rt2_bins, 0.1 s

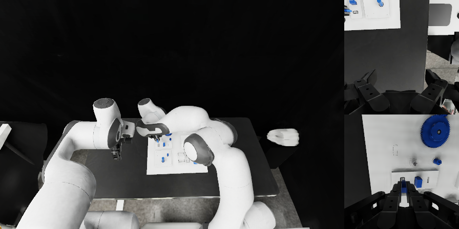R 545 86 74, -10 -18 -98, 5 -98 18, 9. L 331 247 307, -2 1 -100, -100 1 2, 85. Camera -111 21 1093, 65 -3 -76, -2 -100 2

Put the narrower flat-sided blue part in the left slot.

0 126 128 126 126 129 127 254 128 128 128 128 128 128 0
